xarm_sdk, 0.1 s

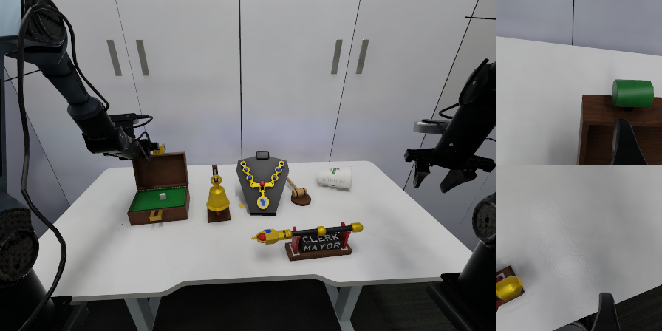R 232 -397 221, 23 -9 -97, -36 -93 0, 48. L 502 334 190, 84 8 -54, 13 -99 6, 37. Camera -175 34 505, 87 -5 -48, -6 -100 0
right.set_servo_cartesian([231.9, -397.0, 221.1, -180.0, -14.5, -21.3])
right.set_gripper_position(407)
left.set_servo_cartesian([502.1, 334.0, 190.0, 174.0, -57.0, 12.4])
left.set_gripper_position(314)

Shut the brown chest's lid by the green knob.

right.set_servo_cartesian([232.1, -396.8, 221.1, -180.0, -14.5, -21.3])
right.set_gripper_position(410)
left.set_servo_cartesian([518.2, 341.1, 189.8, 180.4, -60.1, 6.0])
left.set_gripper_position(320)
